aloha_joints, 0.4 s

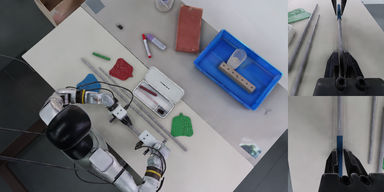R joints -1 -84 19 -20 15 13 59, 180 -222 30, 2 30 -95, 100 -7 -1, 12. L joints -27 26 -49 -4 -12 16 -43, 189 -80 20, -6 -89 -46, -100 7 0, 7. Camera 65 -269 1431, 19 16 -97, 65 -76 1
[-0.474, 0.460, -0.861, -0.062, -0.213, 0.282, -0.757, 0.08, -0.024, -1.464, 0.336, -0.343, 0.255, 0.232, 1.038, 0.15]

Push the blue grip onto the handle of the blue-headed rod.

[-0.470, 0.459, -0.861, -0.050, -0.213, 0.260, -0.762, 0.00, -0.091, -1.416, 0.382, -0.428, 0.232, 0.354, 1.039, 0.09]
